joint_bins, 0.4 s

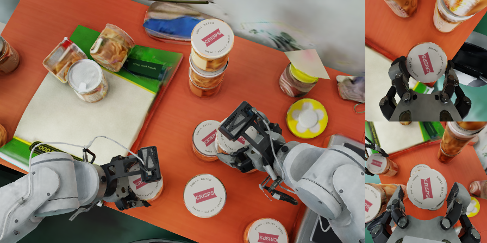R joints -46 -45 36 -106 -37 -10 48, 439 -64 155, 37 61 -70, 86 -52 0, 109. L joints 80 -47 -55 -113 57 -27 -51, 314 120 65, 22 -51 -83, -92 -39 0, 88. Camera 230 9 936, 27 5 -96, 20 -98 0

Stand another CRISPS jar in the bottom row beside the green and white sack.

141 131 137 110 148 136 154 232 126 132 123 116 116 131 116 101
